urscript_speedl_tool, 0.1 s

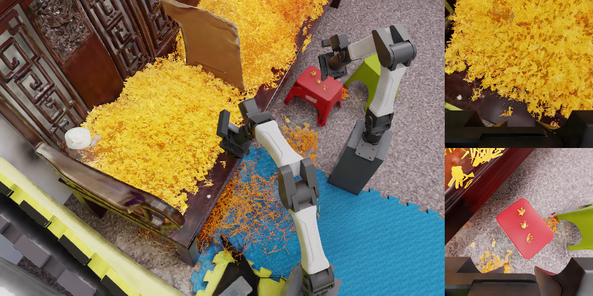R 459 1287 1097, -10 87 48, 98 0 20, 55. L 28 1194 684, -65 75 7, 13 2 99, 51. Camera 1592, 0 86 50, 100 0 0

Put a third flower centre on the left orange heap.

speedl(in_tool([0.000, 0.000, 0.000, 0.00, 0.00, 0.00]), a=5) # right
rq_move(67) # right
speedl(in_tool([0.034, 0.004, 0.050, 0.00, 0.00, 0.00]), a=5) # left
rq_move(79) # left
